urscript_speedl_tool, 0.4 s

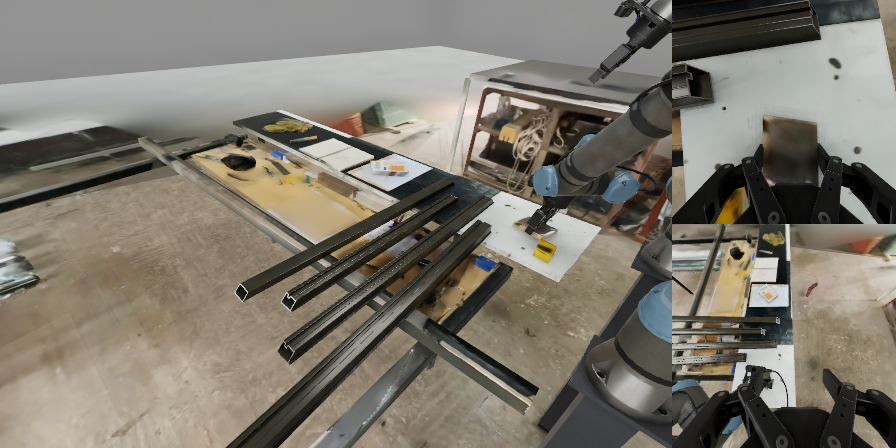R 730 211 1010, -34 88 34, 73 1 69, 88. L 645 640 889, -12 98 16, 81 0 59, 76. Camera 711, 0 57 82, 100 0 0

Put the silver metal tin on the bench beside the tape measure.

speedl(in_tool([0.000, 0.000, 0.000, 0.00, 0.00, 0.00]), a=5) # right
rq_move(0) # right
speedl(in_tool([-0.001, 0.000, 0.007, 0.00, 0.00, 0.00]), a=5) # left
rq_move(151) # left
